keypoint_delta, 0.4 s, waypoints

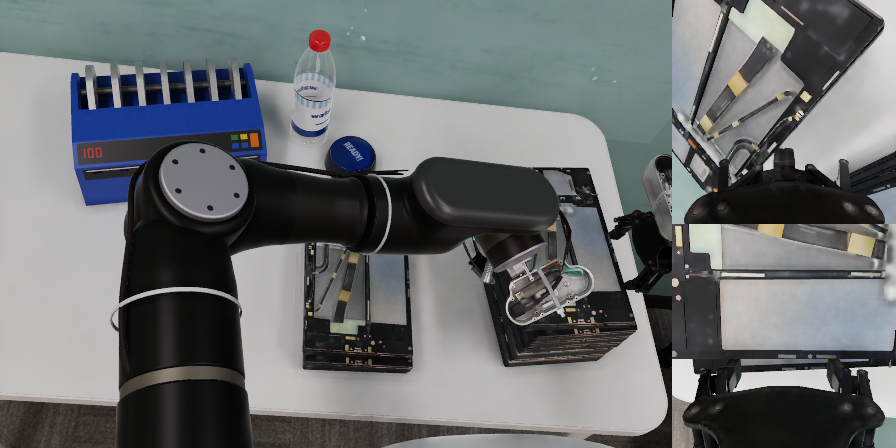R 506 773 459, -19 98 3, -9 -5 99, 70. L 332 779 462, 35 86 37, -66 51 -55, 0. Camera 932, 11 84 53, 99 -13 0

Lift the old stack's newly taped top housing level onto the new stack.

R510498501496500499494500499 L521495498509496504508495503
